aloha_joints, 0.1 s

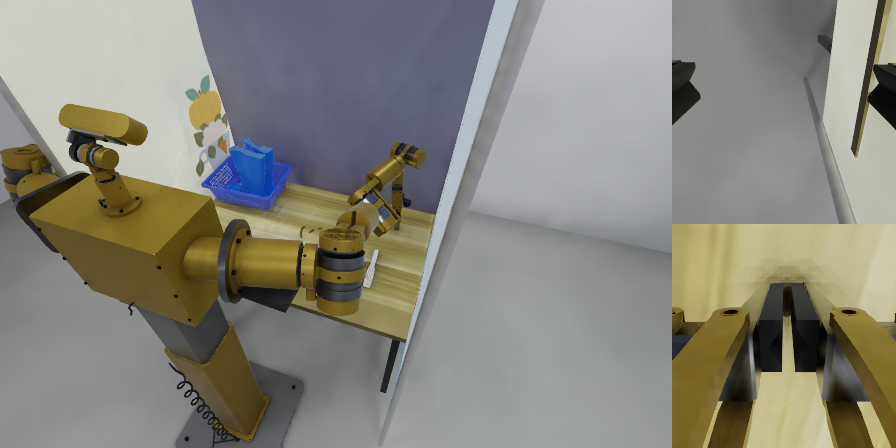R joints -30 77 134 -40 -36 86 57, 649 -487 21, 9 -10 -99, -98 -19 -7, 5. L joints 21 45 -57 -112 -91 135 -75, 344 487 164, -2 0 -100, 0 -100 0, 91. Camera -390 -581 995, 68 24 -69, 33 -94 0
[0.367, 0.777, -0.991, -1.947, -1.593, 2.355, -1.304, 1.00, -0.524, 1.340, 2.343, -0.691, -0.629, 1.508, 0.991, 0.05]

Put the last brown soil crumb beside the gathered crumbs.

[0.367, 0.777, -0.991, -1.947, -1.593, 2.355, -1.304, 1.00, -0.506, 1.339, 2.343, -0.694, -0.638, 1.532, 0.982, 0.02]
